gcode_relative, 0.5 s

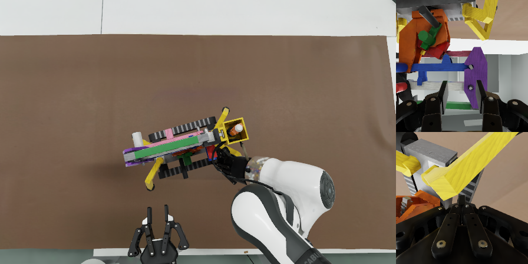R 441 -58 71, 15 56 -82, -83 -38 -41, 0. L 327 97 230, 93 12 -34, -12 99 0, 39. Camera 462 0 748, 11 0 -99, 0 -100 0

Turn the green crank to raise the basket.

T1 G91 G1 X0.0 Y0.0 Z0.0 A0.0 B0.0 C0.0 S0.0
T2 G91 G1 X-1.9 Y-19.8 Z-17.8 A19.9 B-0.8 C-4.8 S38.5
